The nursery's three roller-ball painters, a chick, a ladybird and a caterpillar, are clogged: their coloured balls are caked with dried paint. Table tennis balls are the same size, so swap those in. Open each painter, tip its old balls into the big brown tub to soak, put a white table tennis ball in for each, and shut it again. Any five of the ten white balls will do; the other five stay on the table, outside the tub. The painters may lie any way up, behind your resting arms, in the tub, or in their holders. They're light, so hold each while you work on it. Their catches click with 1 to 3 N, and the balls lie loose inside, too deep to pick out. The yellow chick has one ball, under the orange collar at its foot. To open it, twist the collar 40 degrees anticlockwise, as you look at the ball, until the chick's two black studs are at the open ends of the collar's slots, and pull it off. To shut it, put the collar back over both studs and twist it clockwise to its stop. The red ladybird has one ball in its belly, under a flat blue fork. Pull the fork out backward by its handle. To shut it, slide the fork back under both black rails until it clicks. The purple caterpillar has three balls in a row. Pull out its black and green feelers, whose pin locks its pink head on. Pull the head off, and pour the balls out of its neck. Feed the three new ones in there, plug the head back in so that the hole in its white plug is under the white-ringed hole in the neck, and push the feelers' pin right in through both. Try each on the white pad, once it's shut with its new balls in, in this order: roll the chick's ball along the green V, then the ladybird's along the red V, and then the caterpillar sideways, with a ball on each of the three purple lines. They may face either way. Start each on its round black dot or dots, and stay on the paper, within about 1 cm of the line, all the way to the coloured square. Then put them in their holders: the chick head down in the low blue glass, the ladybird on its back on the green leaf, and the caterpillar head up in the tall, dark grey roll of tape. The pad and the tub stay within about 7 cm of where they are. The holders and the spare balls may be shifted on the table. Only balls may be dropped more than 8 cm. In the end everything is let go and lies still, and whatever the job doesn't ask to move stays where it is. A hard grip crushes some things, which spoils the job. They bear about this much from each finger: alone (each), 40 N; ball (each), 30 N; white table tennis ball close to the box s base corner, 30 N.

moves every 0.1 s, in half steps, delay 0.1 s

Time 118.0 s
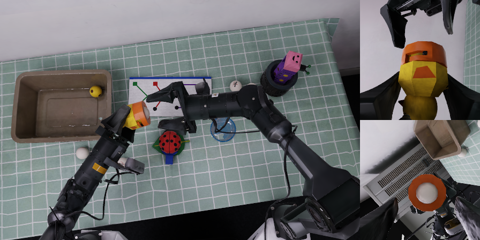C577 R481681292404529499524578442077 L467683294554494584521597493058

L499504502
L502504501
L500504500
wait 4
R487506501
R476510501501500503500
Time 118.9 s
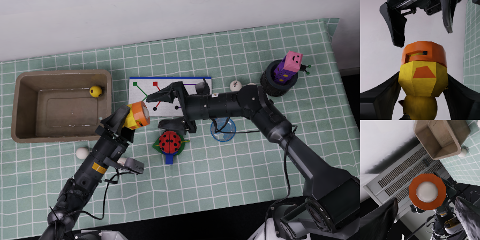C577 R480681292404529499524578442077 L466684294554495584521597492058

R470512501
R478508500
R481504499
R483502500
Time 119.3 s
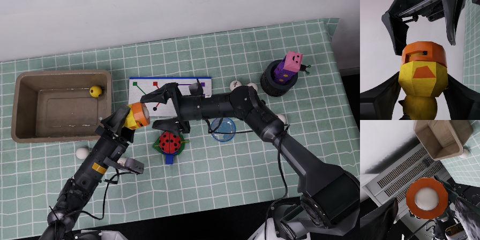C577 R476683292404528500523578442077 L466684294554495584521597492058

R481502499
R481504499
R481504499
R483504500
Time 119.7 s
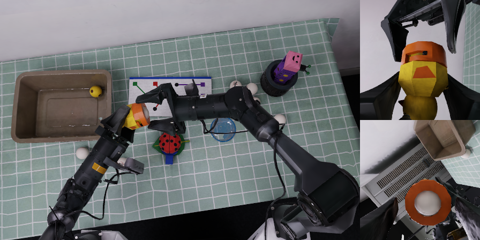C577 R473684292404528500523578443077 L466684294554495584521597492058

R487502499
R494502500
hold
hold
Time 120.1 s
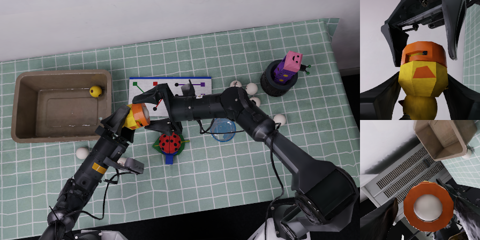C577 R472684292404528500523579443077 L466684294554495584521597492058

hold
R501500498500500500490
R500500500500500500490
R500500500500500500481
R500500500500500500481
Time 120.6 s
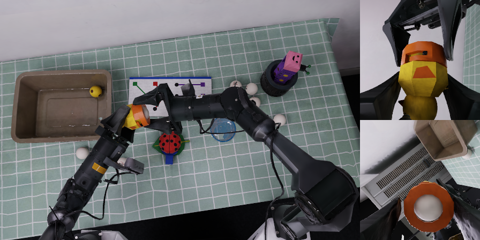C577 R472684292404528500523579443062 L466684294554495584521597492058

R500500500500500500481
R500500500500500500490
R500500500500500500490
R500500500500500500490
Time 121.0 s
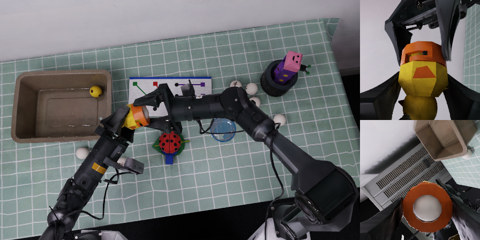C577 R472684292404528500523579443061 L466684294554495584521597492058

hold
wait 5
L500500500500500500517
L500500500501500498517
L500500500501500498510
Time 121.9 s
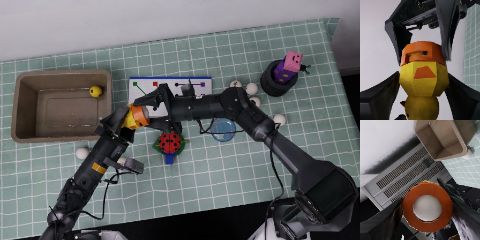C577 R472684292404528500523579443061 L466683294554494584521597493074

hold
L487504484
L477506467
L467502453
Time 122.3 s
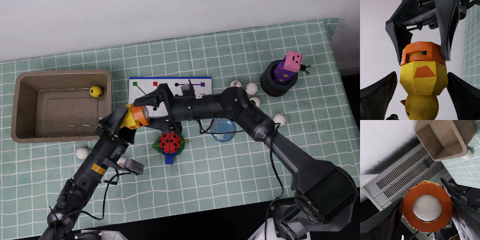C577 R472684292404528500523578443061 L465685292554495584522597492074

L466496445
R526492510501504496490 L485494466
R554486521501508492490 L504494489502504501500
R577482524503510486490 L508492501
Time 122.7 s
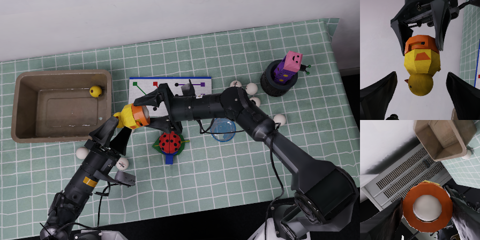C577 R474684294404530502523578442061 L461685286554495584522597492074

R590482523506512481490 L506492502
R591486515504510478490 L504494501
R592496507506508474490 L504494501
R594502503507508473490 L504494501
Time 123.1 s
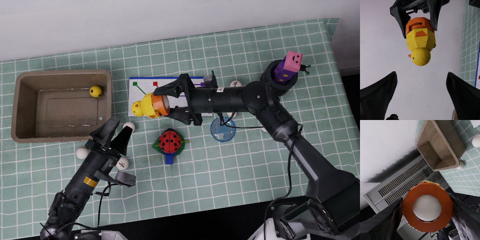C577 R488680298408539510527578444061 L461684286554495584522597492074

R588506501507508473490 L504496501
R588512494509506467490 L502496501
R592518491511506461490
R571518489510504470490
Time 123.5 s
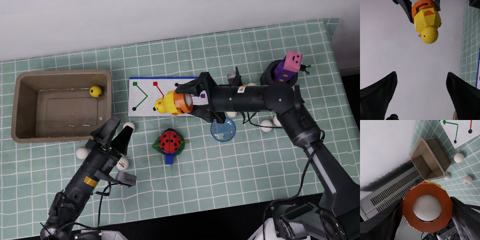C577 R502680299416553516538576448061 L462684286555494583522597493074

R567522488511502468490
R568528486512498464490
R571534483514496458490
R571538483516494455490
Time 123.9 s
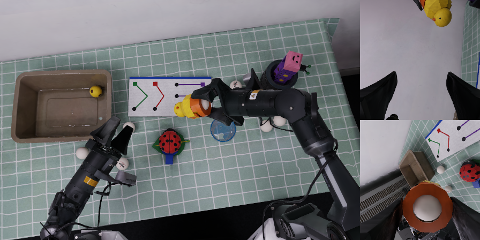C577 R512683297427566519553572455061 L462684286555494583522597492074

R565542483514490454490
R558542484513488456490
R550544483513484456490
R543546485513482456490
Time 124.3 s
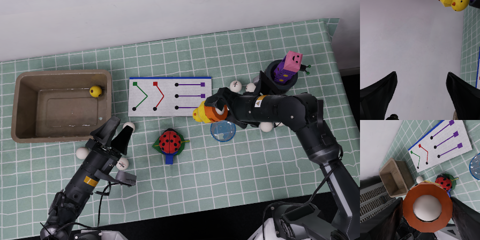C577 R521689295443579521571561465061 L462684286555494583522597492074

R540548486513480456490
R537548489513480458490
R533550492513478458490
R530552495511476457490
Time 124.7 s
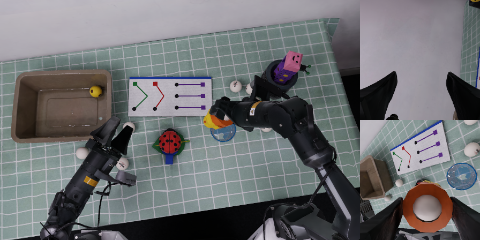C577 R526696293459589521586545478061 L462684286555494583522597492074

R529556498509476456490
R527562502509476456490
R525564503509478456490
R520558504509480461490
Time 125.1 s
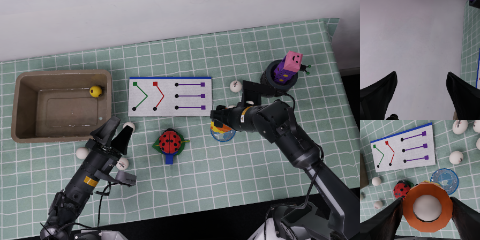C577 R529704292477595520597525493061 L462684286555494583522597492074

R516546509508486469490
R513538510508490475490
R511532511506494481490
R510528508507494483490
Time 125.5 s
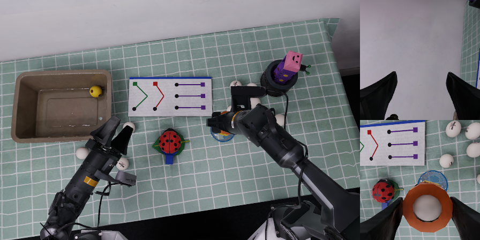C577 R530710292489597521599511502061 L462684286555494583522597492074

R510524508506496485490
R508524507505496487490
R510524508505496487490
R508524507505496487490
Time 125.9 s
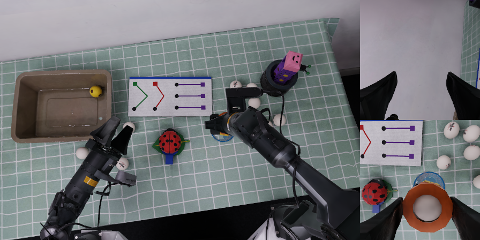C577 R530713292494597522600505506061 L462684286555494583522597492074

R508518507504498489490
R508510507503500493490
R508506507
R509504506
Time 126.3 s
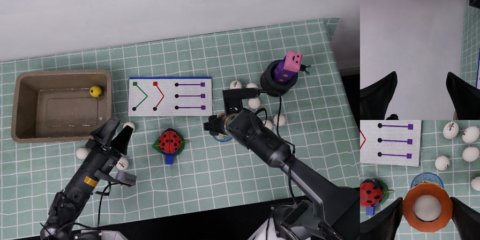C577 R530715293497597523600502507061 L462684286555494583522597492074

R507504505
R507504505
R507504505
R503504503
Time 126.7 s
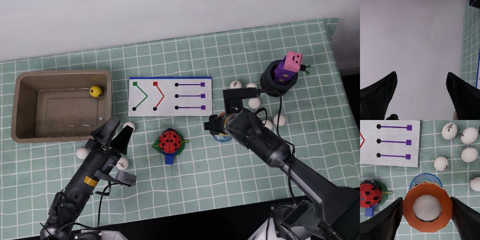C577 R531715293498597524600500507061 L462684286555494583522597492074

R502504501
hold
hold
hold
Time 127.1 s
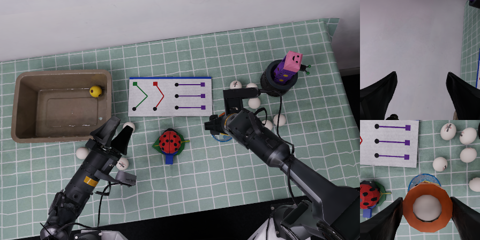C577 R531716293499597524600500506061 L462684286555494583522597492074

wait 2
R499516502500500504490
R499532502501500507490
R499544502500500506490
R499548502
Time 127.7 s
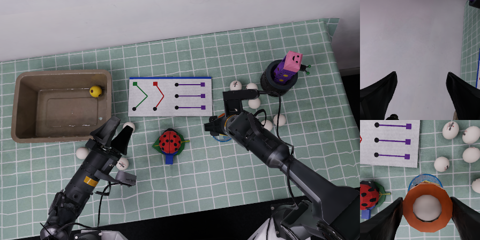C577 R531720293497597525600502508061 L462684286555494583522597492074

R497546501
R497540501
R499534502
R499520502
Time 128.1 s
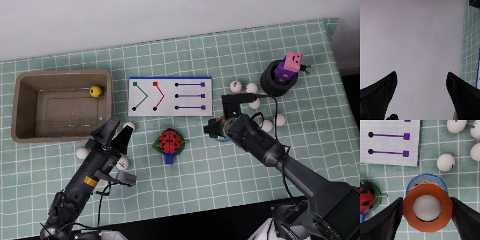C577 R531727293496597524600503508061 L462684286555494583522597492074

R501516503
R503516503
R503518503
R503518503
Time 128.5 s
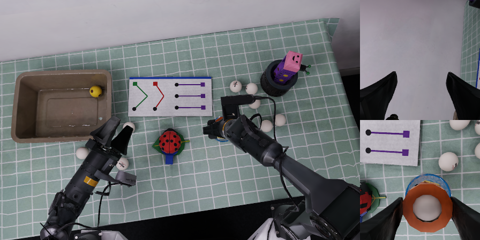C577 R531730293495597524600503508061 L462684286555494583522597492074

R503518503
R503516503
R503510503
R502506501
